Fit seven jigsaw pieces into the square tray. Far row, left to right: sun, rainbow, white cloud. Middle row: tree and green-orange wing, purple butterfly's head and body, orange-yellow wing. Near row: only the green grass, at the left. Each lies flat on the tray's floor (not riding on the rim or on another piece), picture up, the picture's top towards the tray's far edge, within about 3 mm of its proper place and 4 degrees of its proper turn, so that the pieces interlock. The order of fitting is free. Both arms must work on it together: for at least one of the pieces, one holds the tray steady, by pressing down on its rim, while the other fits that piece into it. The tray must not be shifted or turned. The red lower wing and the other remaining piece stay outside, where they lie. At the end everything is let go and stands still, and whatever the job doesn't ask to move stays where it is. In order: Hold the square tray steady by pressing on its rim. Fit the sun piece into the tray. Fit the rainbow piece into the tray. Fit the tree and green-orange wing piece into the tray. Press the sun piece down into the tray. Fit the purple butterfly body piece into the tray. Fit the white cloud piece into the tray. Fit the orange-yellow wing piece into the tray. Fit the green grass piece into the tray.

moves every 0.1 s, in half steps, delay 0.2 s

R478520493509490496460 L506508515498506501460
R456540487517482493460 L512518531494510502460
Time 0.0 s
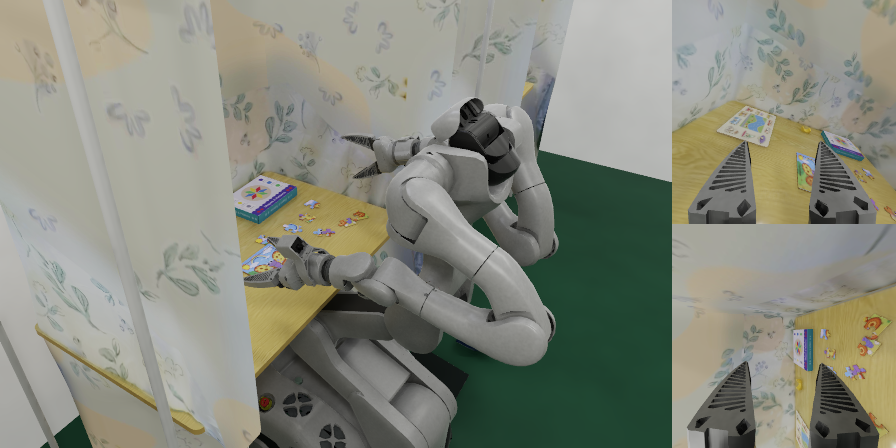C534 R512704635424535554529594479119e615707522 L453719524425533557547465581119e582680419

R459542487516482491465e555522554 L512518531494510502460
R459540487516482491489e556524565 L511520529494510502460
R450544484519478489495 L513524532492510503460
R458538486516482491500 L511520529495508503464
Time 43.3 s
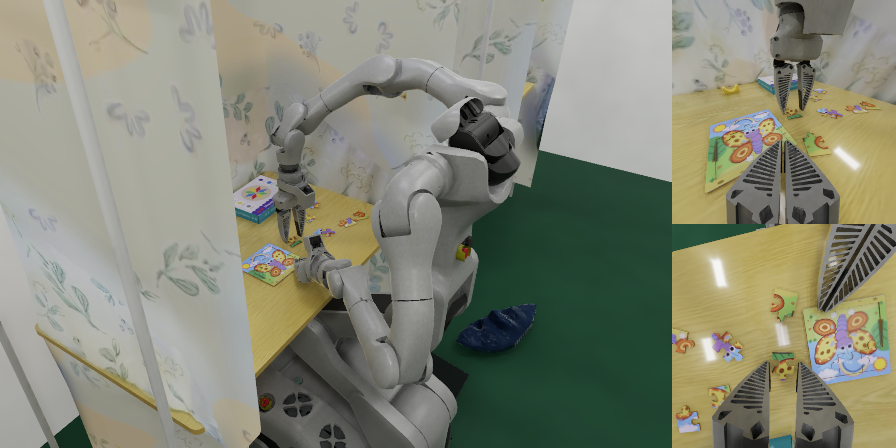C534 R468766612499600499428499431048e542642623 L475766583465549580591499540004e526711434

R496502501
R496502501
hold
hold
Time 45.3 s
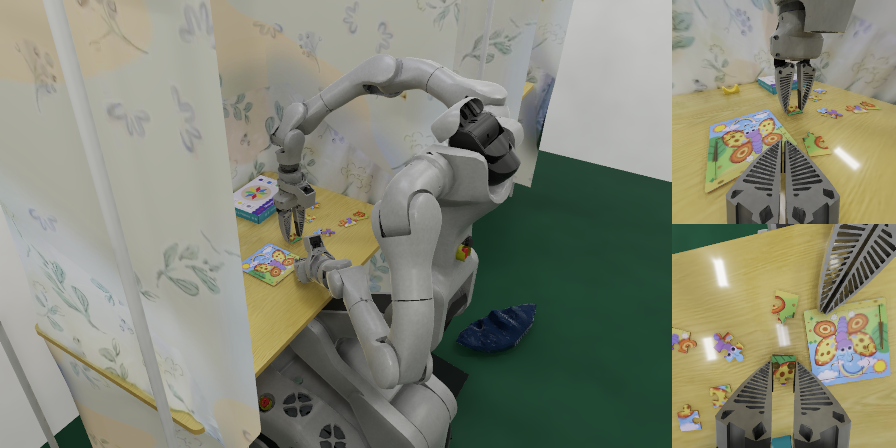C534 R469765612500600499428499430038e542641623 L475766583465549580591499540004e526711434

R498496501
R498496501
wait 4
R497500500e500500500
R482500496500504503500e498504497
R465500488502508506500e493508493
R448504485503514510500e489512488
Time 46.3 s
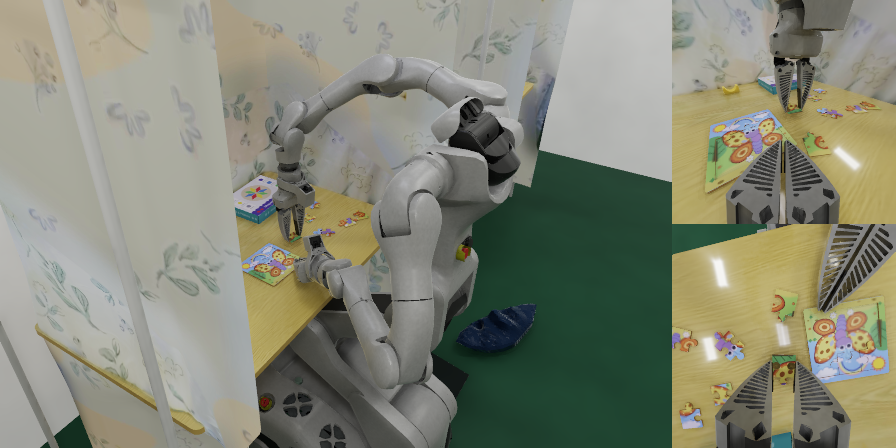C534 R468764612499600499428499431038e542642623 L475766583465549580591499540004e526711434

R437504481502518513500e487516485
R428502478503524515500e483520480
R424500476502528513500e479524473
R424500476502532513500e476528470
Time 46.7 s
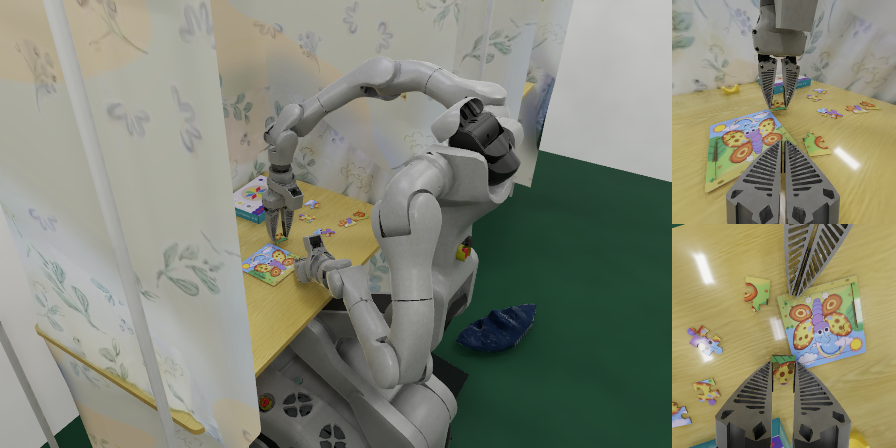C534 R456763609491600501421494439038e539644620 L475766583465549580591499540004e526711434

R426498472502536513500e477528467
R436498469499540513500e478530466
R446500469497542510500e479530463
R461504469496544508500e479532461
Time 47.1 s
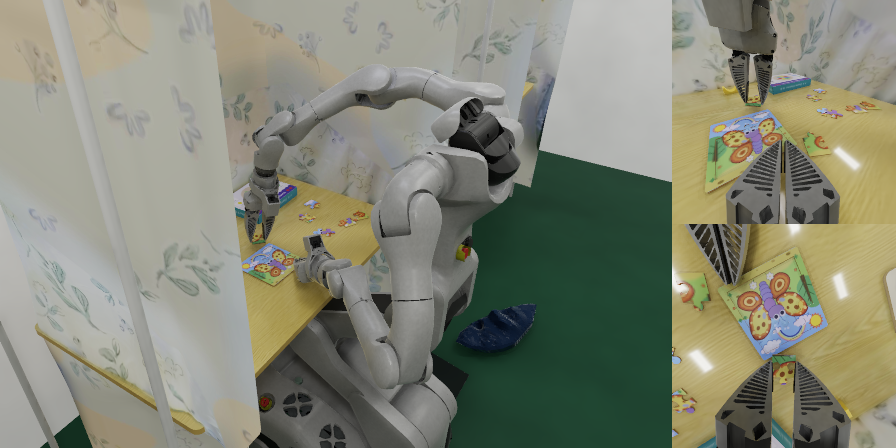C534 R439761604481598505410485460038e535648615 L475766583465549580591499540004e526711434

R472504464495546506500e480532458
R489510461493546500500e482532457
R504512458490546497500e482532454
R516516454491546494500e483530456
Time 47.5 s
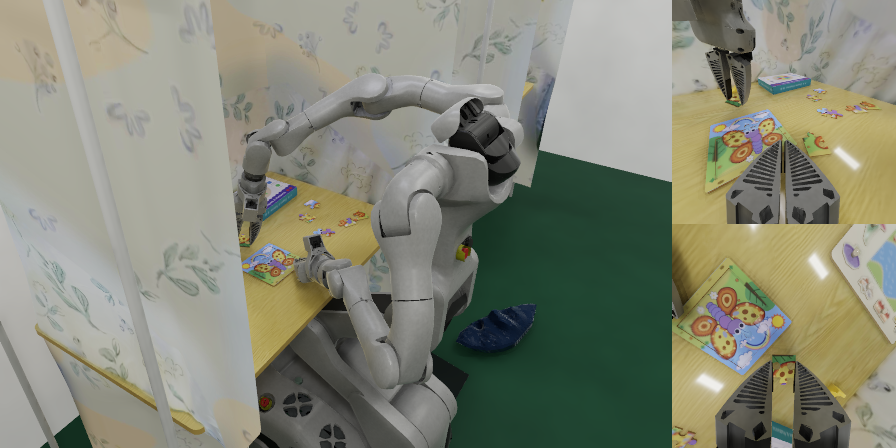C534 R431759598478597508403479491038e531654607 L475766583465549580591499540004e526711434

R531520454491546491500e487528458
R537518449490544490500e488526459
R546520448489540488500e492524464
R550520450489536488500e495520469
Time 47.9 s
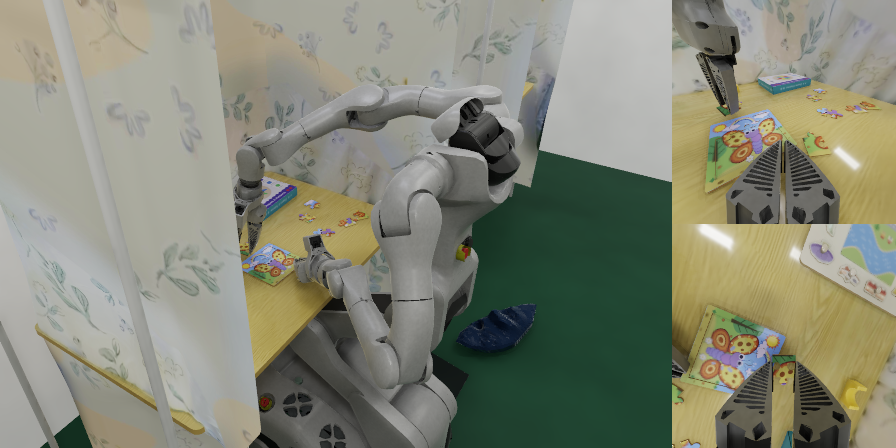C534 R434761589484598508405483525038e528659599 L475766583465549580591499540004e526711434

R551518451491532487500e495518472
R548514456491526487500e495516472
R540512459492520489500e497514478
R532510470496516491500e497510482
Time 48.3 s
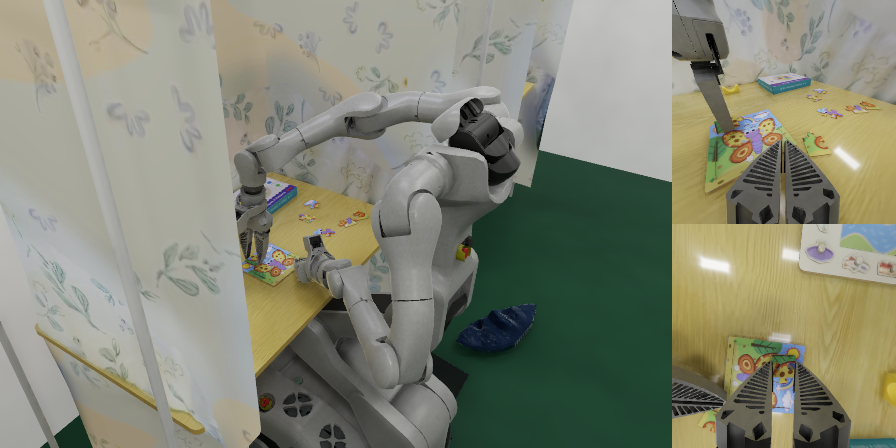C534 R443763580494600503413493549038e526662593 L475766583465549580591499540004e526711434

R522508479498510494500e499506488
R512506489e499504496
R505504497
R502504496
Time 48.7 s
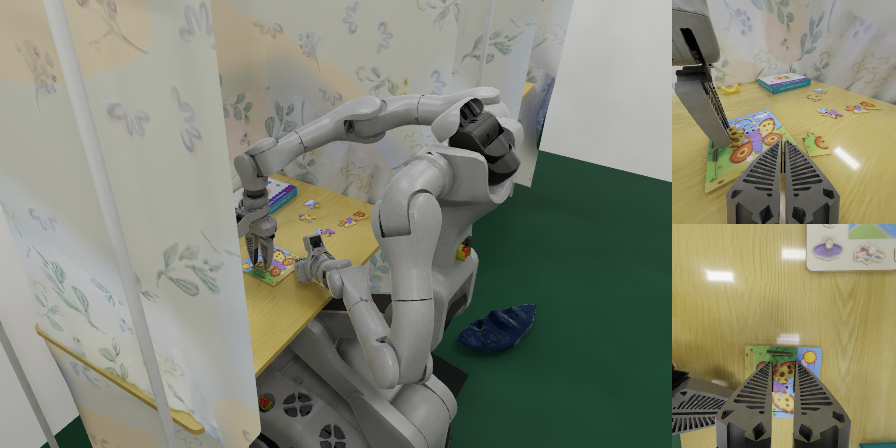C534 R448764575499600500418499557038e526663590 L475766583465549580591499540004e526711434

R502504496
R502504496
R503504498
R503504498
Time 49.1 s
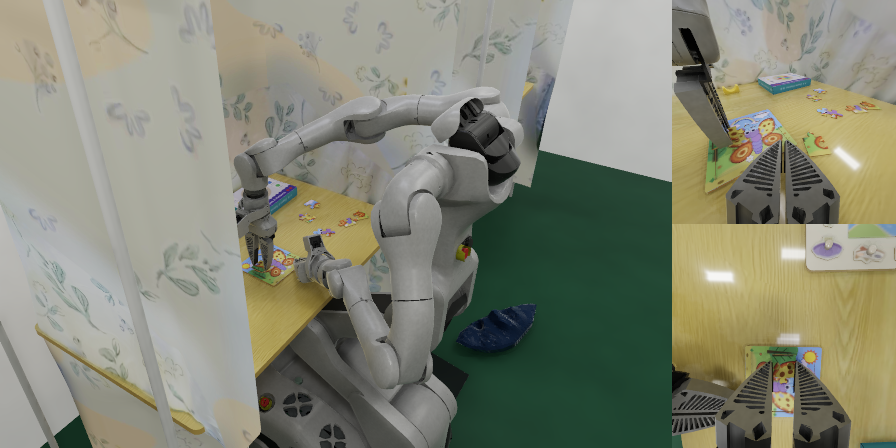C534 R448764575499600500418499557038e526663589 L475766583465549580591499540004e526711434

hold
hold
hold
hold
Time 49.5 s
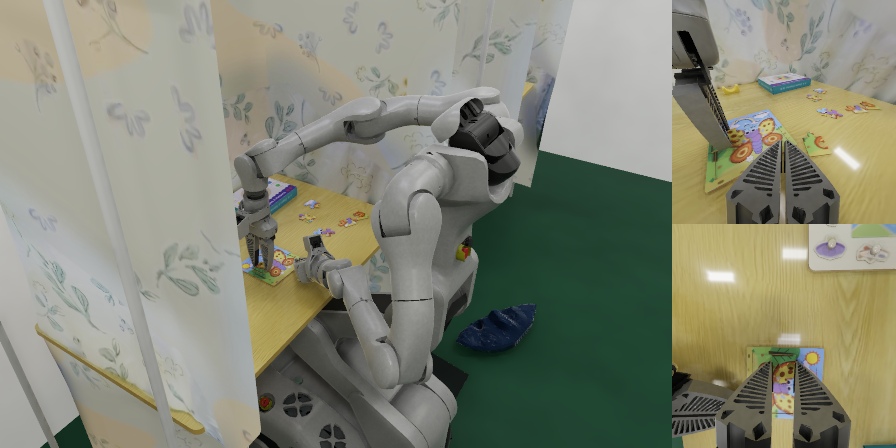C534 R448765575499600500418499557038e526664589 L475766583465549580591499540004e526711434

R500504503
R500508503
R498510501
R498510501
R497510502500500500500
R498506504
hold
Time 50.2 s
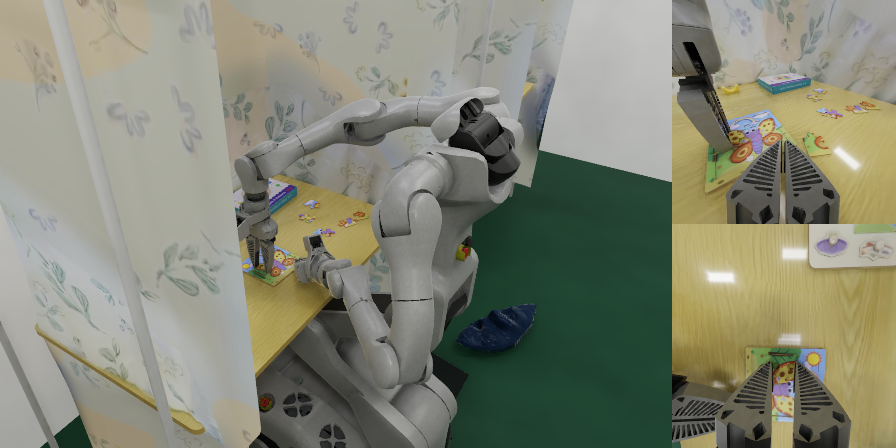C534 R448766575499600500418500558038e526665589 L475766583465549580591499540004e526711434

hold
hold
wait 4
R500500500501500502514
R500500500501500502512
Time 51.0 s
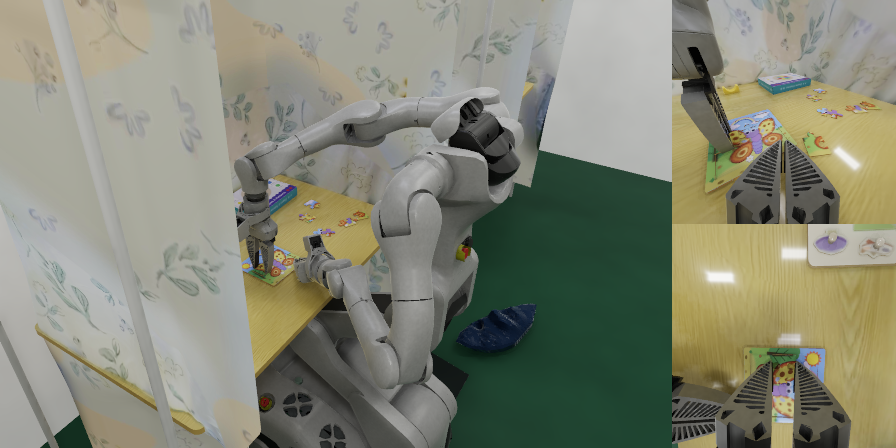C534 R448767575499600500418500558038e526665588 L475766583465549580591499540004e526711434

R498498501500502500507
hold
R499500496
hold
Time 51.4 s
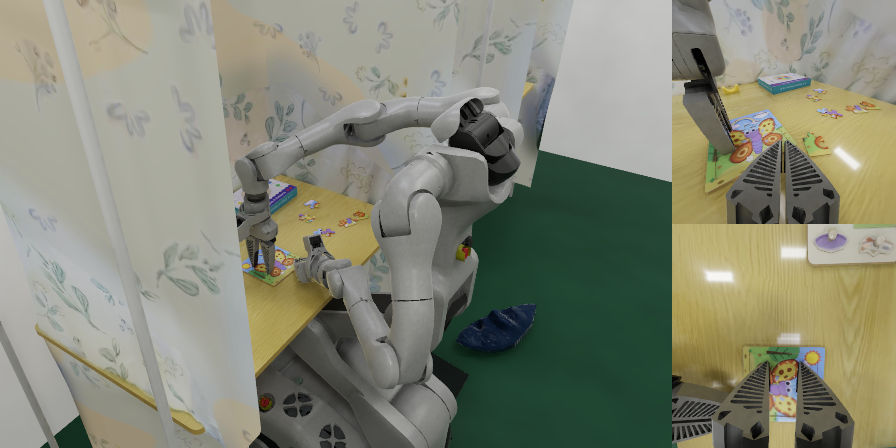C534 R448767575499600500418499558049e526665589 L475766583465549580591499540004e526711434

hold
hold
hold
hold
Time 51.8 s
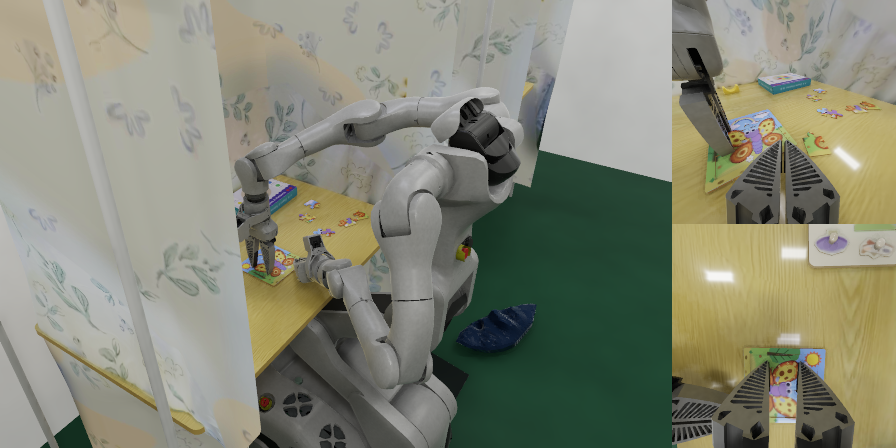C534 R448767575499600500418499558049e526665588 L475766583465549580591499540004e526711434

R500498500
R500494500
R500496500500500500460
R500498500500500500460
R498498501500500500478
hold
R500502500
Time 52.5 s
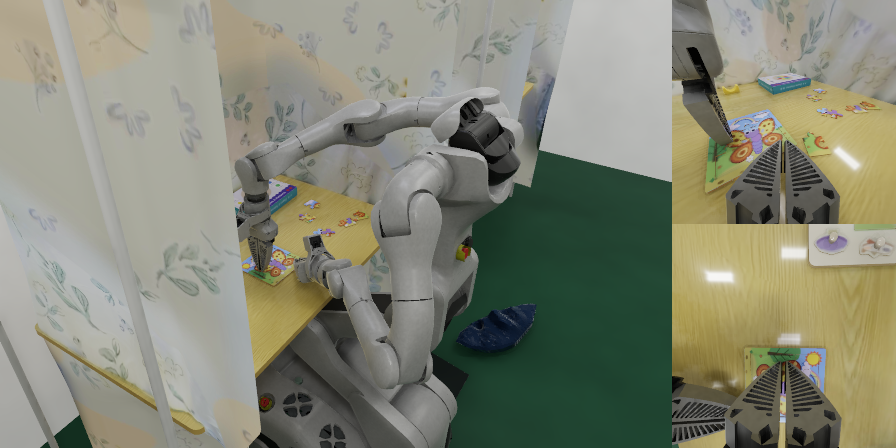C534 R448767575499600500419499558005e526665588 L475766583465549580591499540004e526711434

R500506497
R500508497
R499508498
R497504500
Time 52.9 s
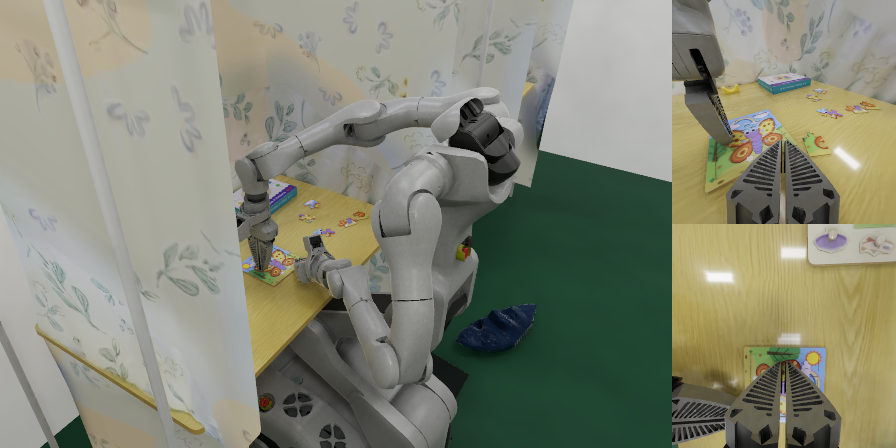C534 R448767575499600500419499558005e526665588 L475766583465549580591499540004e526711434

hold
hold
hold
hold
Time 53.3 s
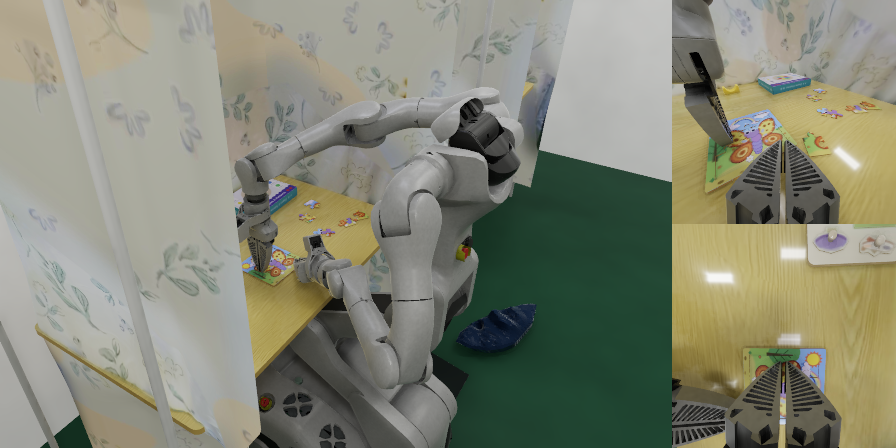C534 R448768575499600500419499558005e526666588 L475766583465549580591499540004e526711434

R500500500
R498496501
R498492501
R498488501
R498488501500500500540
R500488503500500500540
R500490503500500500540
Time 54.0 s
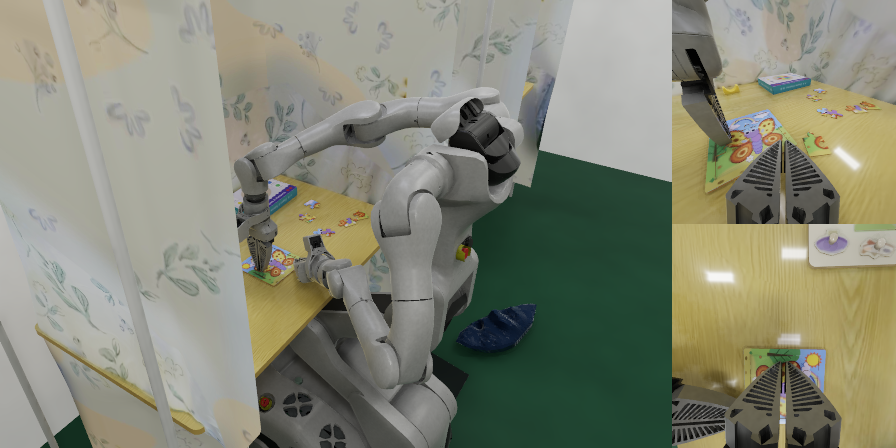C534 R448767575499600500418499558014e526665588 L475766583465549580591499540004e526711434

R501494504500502500537
R500496503500502500525
R500496503500502500509
R500496503
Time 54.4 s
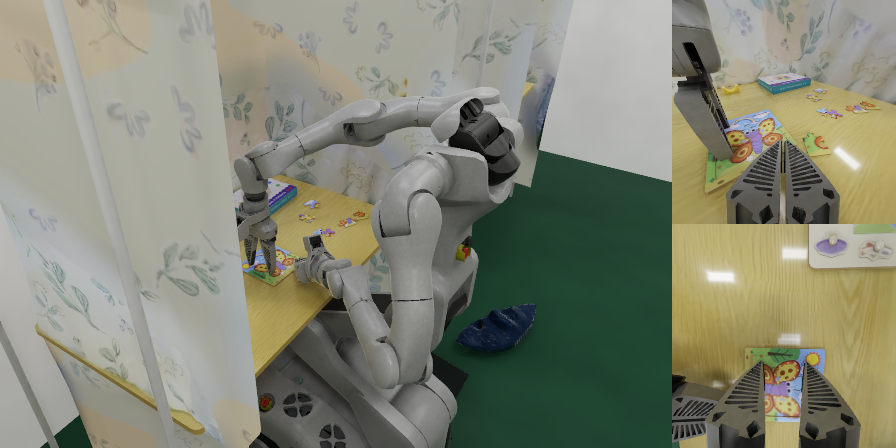C534 R448766575499600500418500557072e526665588 L475766583465549580591499540004e526711434

R498496501
R498496501
hold
hold
hold
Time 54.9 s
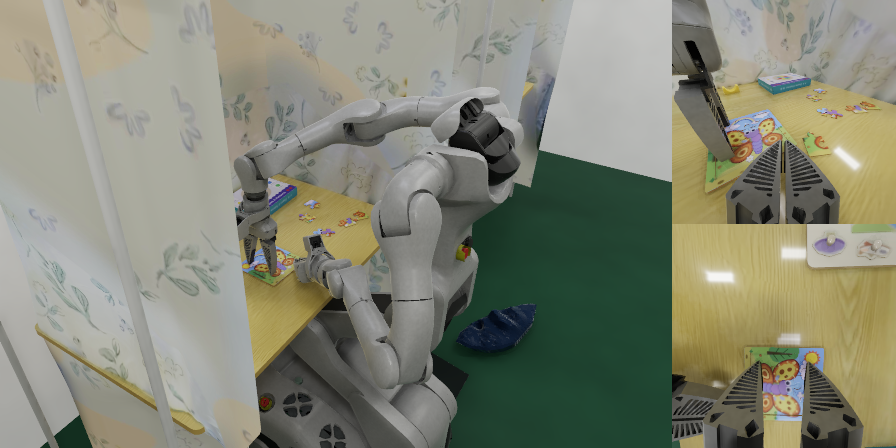C534 R448766575499600500418499558077e526664588 L475766583465549580591499540004e526711434

hold
R496498508501496502500e501496509
R486492535509488506500e504486527
R474488575517474510500e506472547
R473484603520464511500e511454568
R480480624521458509500e518438580
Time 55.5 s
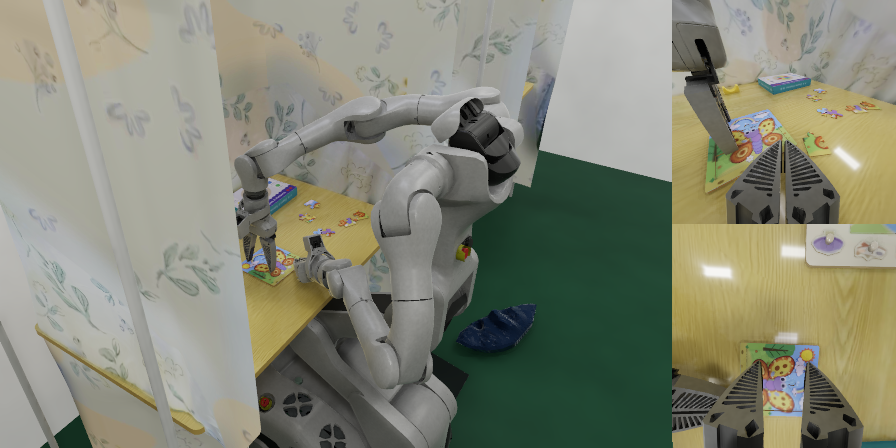C534 R446765579497600504415495553077e526662592 L475766583465549580591499540004e526711434

R499480633522456507500e528424588
R530484636517456500500e540414591
R564490628511460495500e552406591
R597494613501466492500e566404586
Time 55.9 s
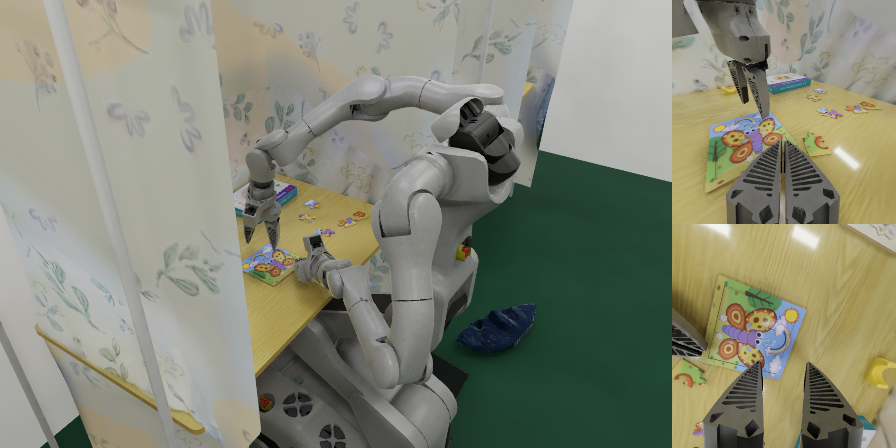C534 R446764604490598517404486524077e531650608 L475766583465549580591499540004e526711434

R625498586492474489500e574406577
R638498556484482487500e577412563
R635496527479490491500e575424550
R617494503478496493500e569438539
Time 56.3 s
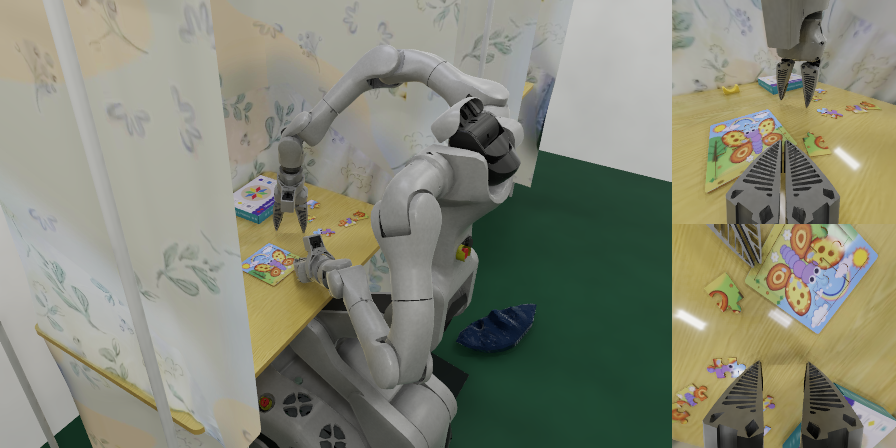C534 R469765625495599514400494502077e543633624 L475766583465549580591499540004e526711434

R591492490480498497500e556456527
R552492487487498499500e535474514
R520494493e515490507
R503500498
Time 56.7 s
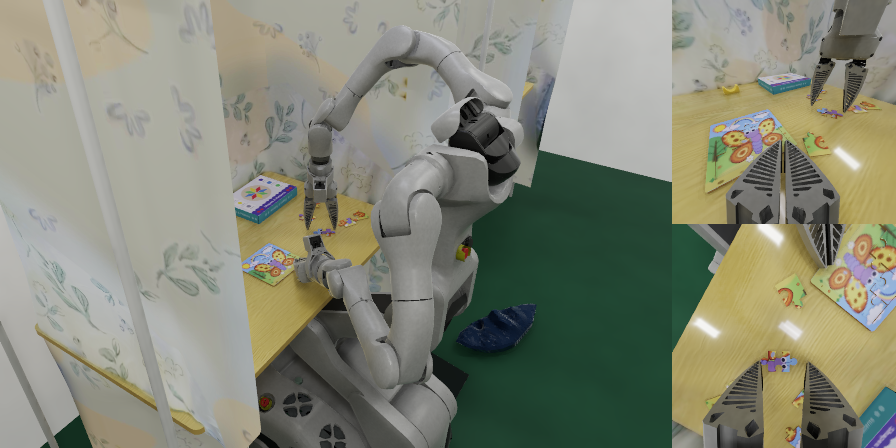C534 R491765626499600501400499499077e555622631 L475766583465549580591499540004e526711434

hold
hold
hold
hold
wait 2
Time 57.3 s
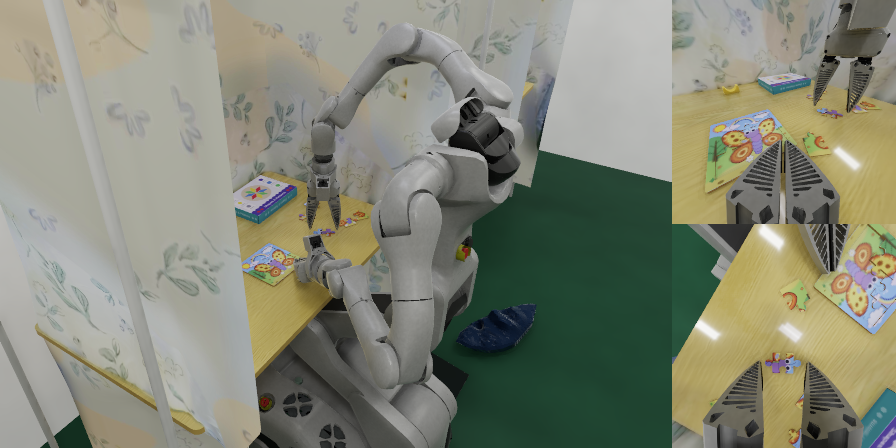C534 R492764625499600500400499499077e557621631 L475766583465549580591499540004e526711434

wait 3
R501508502e497508500
R501526502e493520500
R500532500500498500500e490524500
R502520499e493514500
R502506499
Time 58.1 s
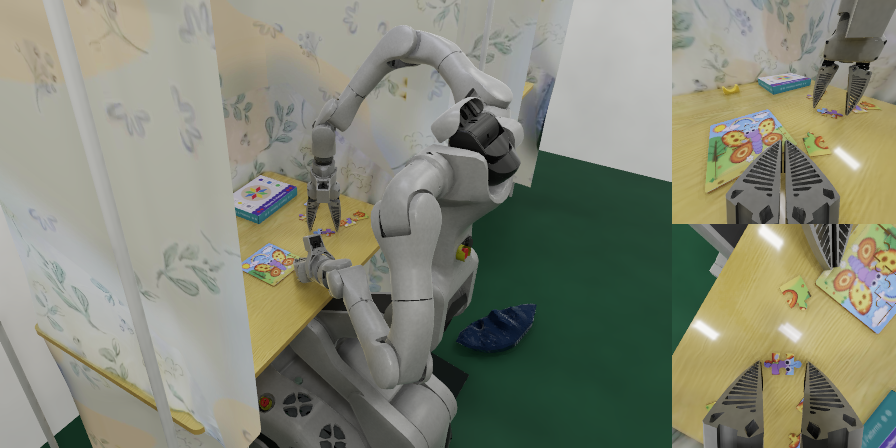C534 R492767626499600500400499499077e557622632 L475766583465549580591499540004e526711434

hold
hold
hold
R500500500500500500486
R500500500500500500486
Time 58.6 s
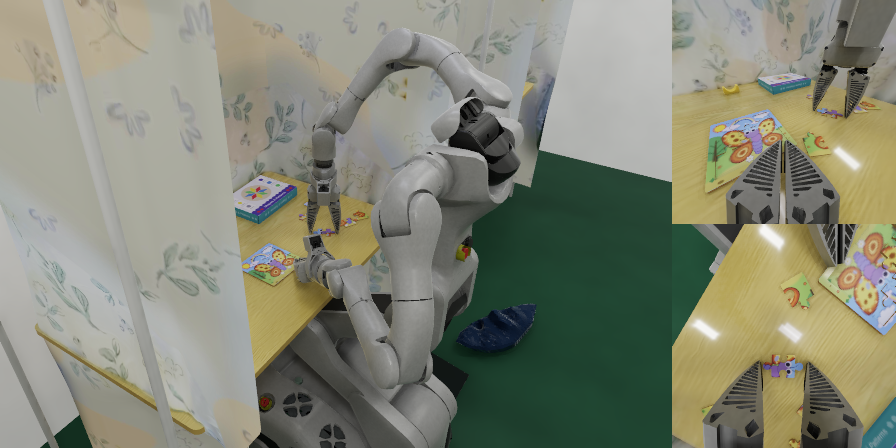C534 R492769625499600499400499498077e556624632 L475766583465549580591499540004e526711434

R497500500500500500492
R493496500e496506498
R496496498
R497494495
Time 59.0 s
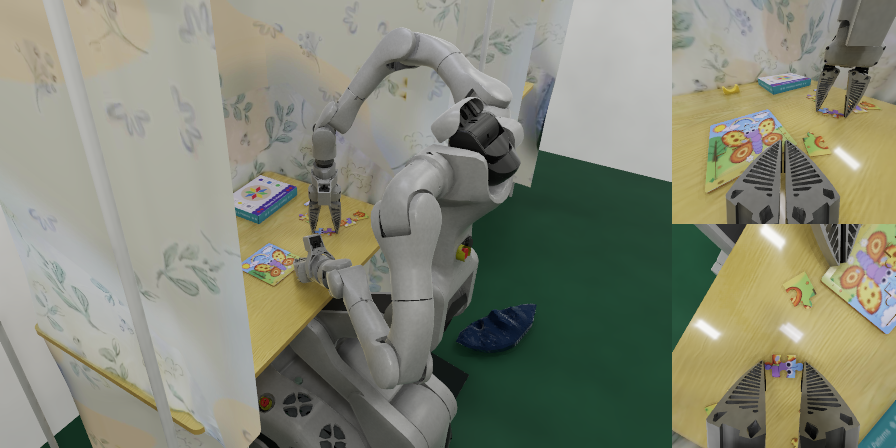C534 R493768626500600500400500498066e556623632 L475766583465549580591499540004e526711434

R497478495
R497462495
R493470497
R493486497
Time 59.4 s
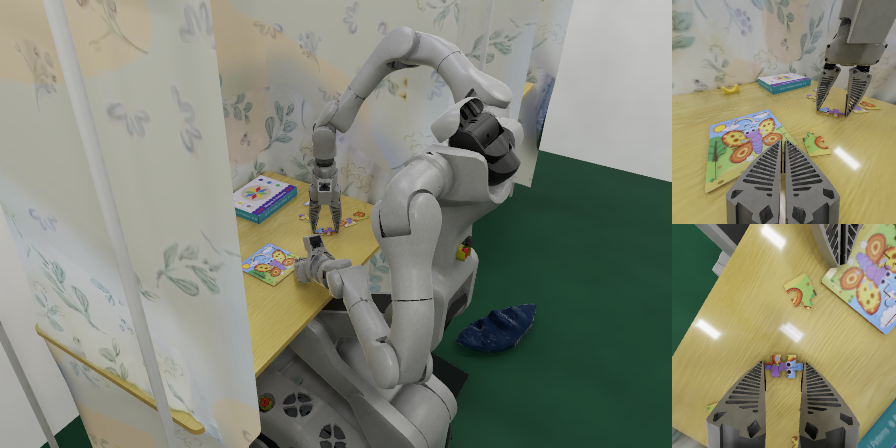C534 R494767626500600500400500498066e557623632 L475766583465549580591499540004e526711434

R497494495
R495494493
R495494493
R497494495
R498496497
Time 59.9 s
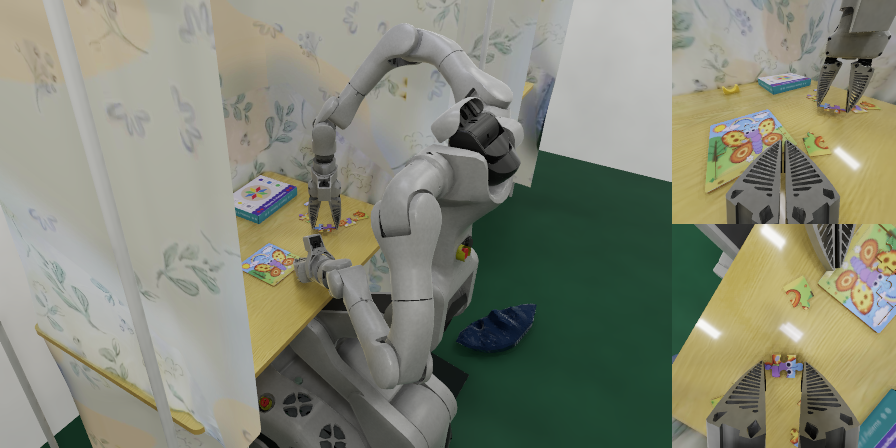C534 R493764626500600500400500498066e557621632 L475766583465549580591499540004e526711434

R499498496
hold
hold
hold
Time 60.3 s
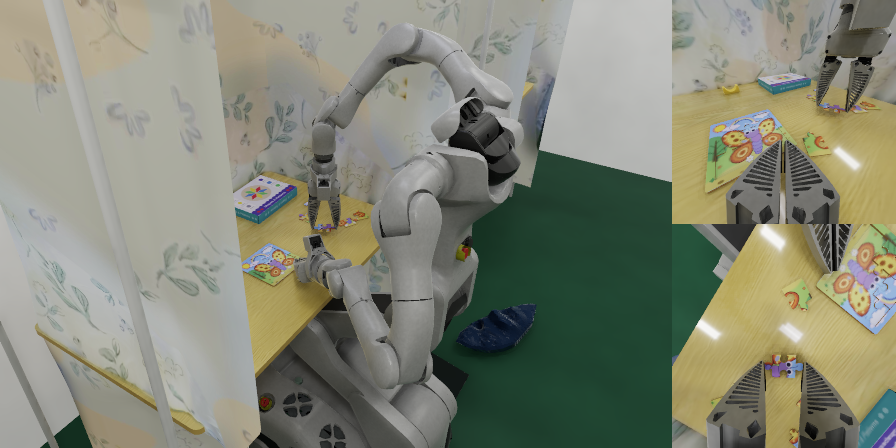C534 R493764625499600500400499498066e557621632 L475766583465549580591499540004e526711434

hold
R490500503501502502500e496504498
R457500506507506503500e479512491
R420500508512512506500e456528480
R394504496514520510500e441542468
R383504477514526510500e431554458
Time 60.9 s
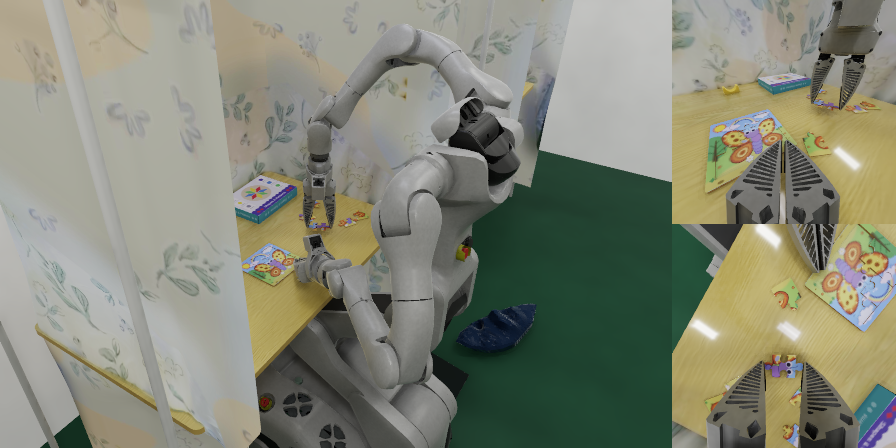C534 R486763626497600502400497501066e554622630 L475766583465549580591499540004e526711434

R386506451510532507500e426566447
R403510422503536505500e426574437
R428516399497540502500e433576430
R457522381490542497500e442574428
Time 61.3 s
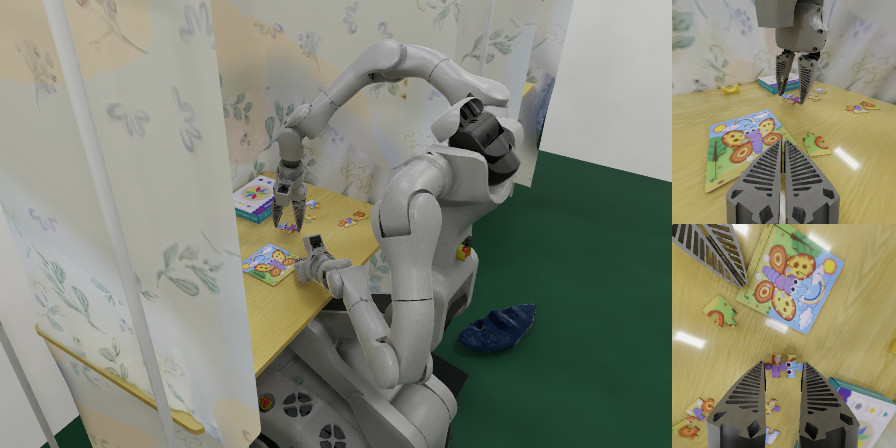C534 R461761618491599511403489521066e541632621 L475766583465549580591499540004e526711434

R486524373487540492500e452570429
R506524381485534489500e465558437
R517520402487526489500e477544450
R516514440493514493500e488528469
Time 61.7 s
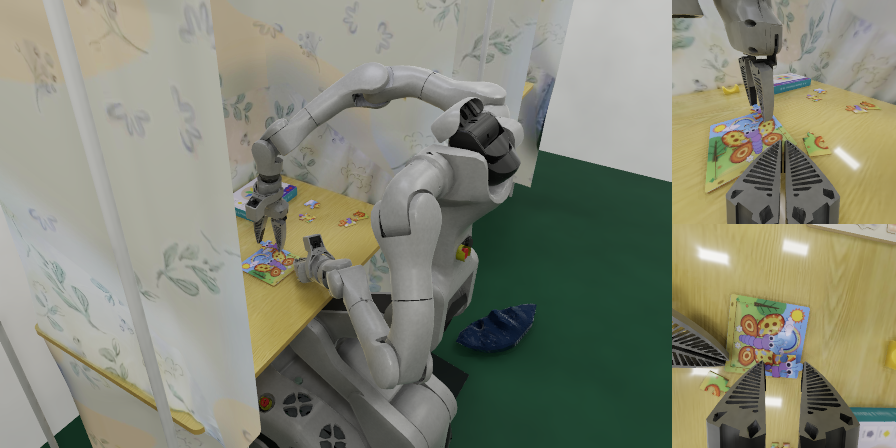C534 R452762595495600505413493549066e530645608 L475766583465549580591499540004e526711434

R511510475497506495500e496514488
R505506494
R502504499
R503506500
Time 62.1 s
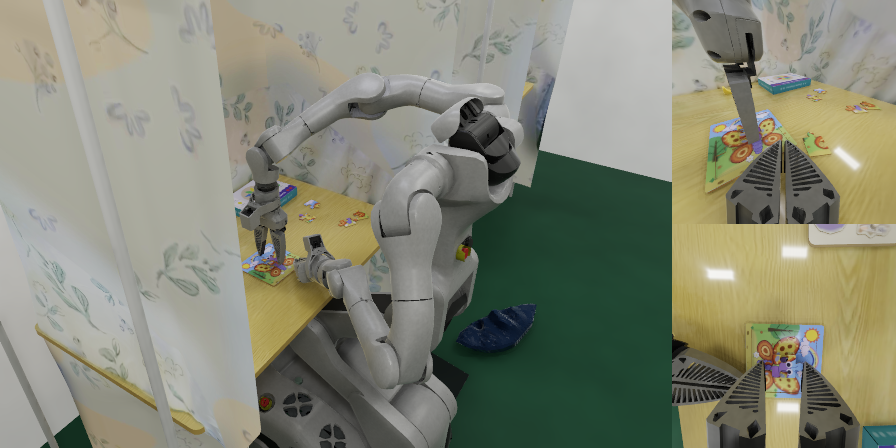C534 R454764584499600500418499557066e528650602 L475766583465549580591499540004e526711434

R503506500
R503504500
hold
hold
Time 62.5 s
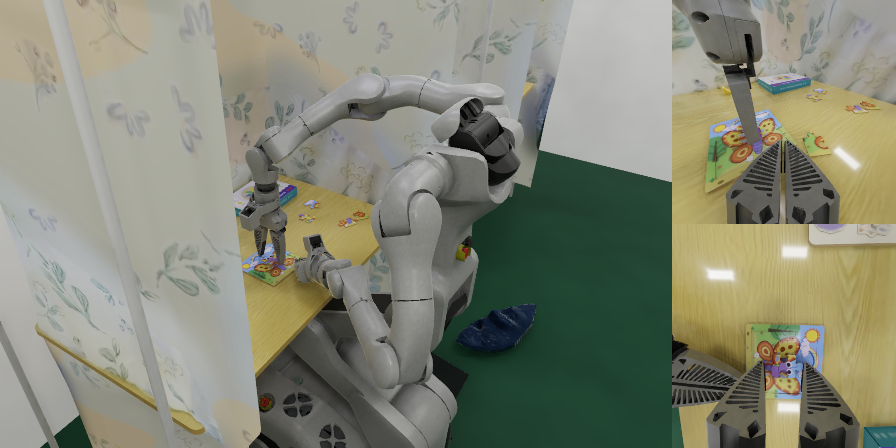C534 R454764584499600500418499557066e528650602 L475766583465549580591499540004e526711434

hold
R501506502
R501510502
R498510501500502500500
R497510502
R498510501
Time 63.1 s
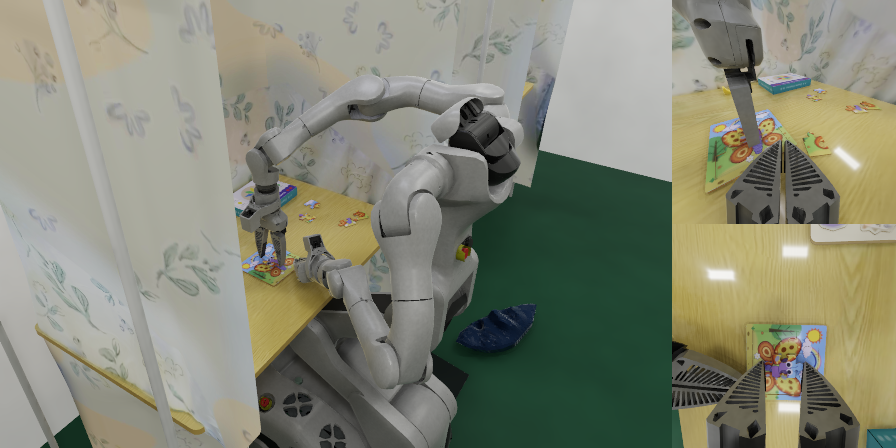C534 R454765584500600500418500557066e528651602 L475766583465549580591499540004e526711434

R498506501
hold
R497500502
R497500502
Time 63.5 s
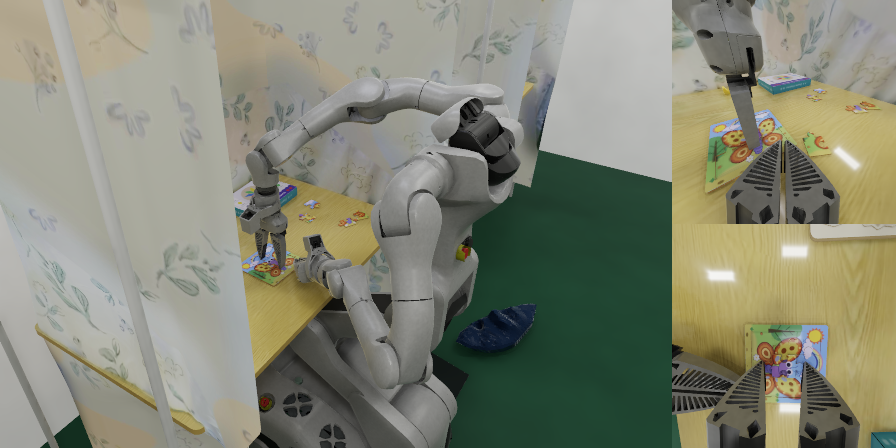C534 R454767583500600500419500558066e527652601 L475766583465549580591499540004e526711434

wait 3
R500500500501500502513
R500500500501500502513
R503498498499502498508
hold
hold
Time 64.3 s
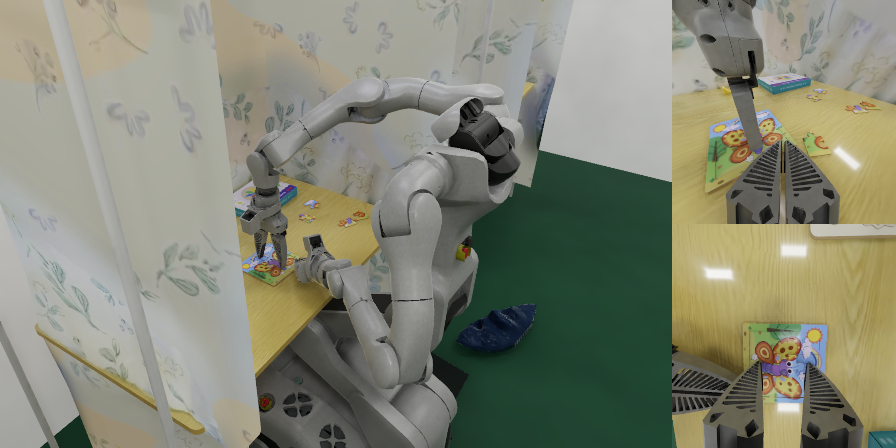C534 R454767584499600501418499558077e528652601 L475766583465549580591499540004e526711434

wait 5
R500494500
R500486500
R497488502500500500460
R496496505500500500460
